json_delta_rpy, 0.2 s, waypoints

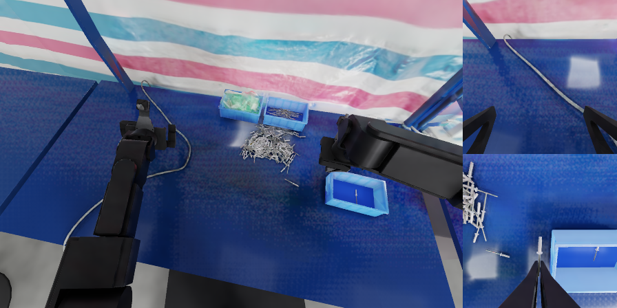R 469 -249 79, 0 -1 -100, -27 -96 1, 3. L 616 252 77, 85 5 -52, -1 -99 -13, 99. Base. Camera 221 23 584, 50 -1 -86, -1 -100 1

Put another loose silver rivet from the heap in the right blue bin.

{"right": {"position": {"x": -35.1, "y": -46.5, "z": 3.5}, "rotation": {"roll": 1.4, "pitch": 0.7, "yaw": -0.2}, "grip": 0.00}, "left": {"position": {"x": 0.0, "y": 0.0, "z": 0.1}}}
